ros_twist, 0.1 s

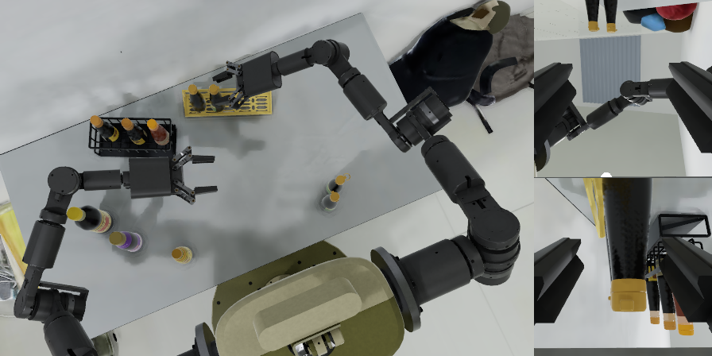R 634 -40 123, 25 76 -61, -95 31 0, 55. L 393 58 243, -28 -93 -24, 96 -29 0, 63. Camera 121 34 1503, 17 -7 -98, -39 -92 0

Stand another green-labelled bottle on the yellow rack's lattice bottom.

right_twist: {linear: {x: -0.006, y: -0.021, z: 0.054}, angular: {x: 0.00, y: 0.00, z: 0.00}}
right_gripper: {position: 0.055}
left_twist: {linear: {x: 0.000, y: 0.000, z: 0.000}, angular: {x: 0.00, y: 0.00, z: 0.00}}
left_gripper: {position: 0.063}
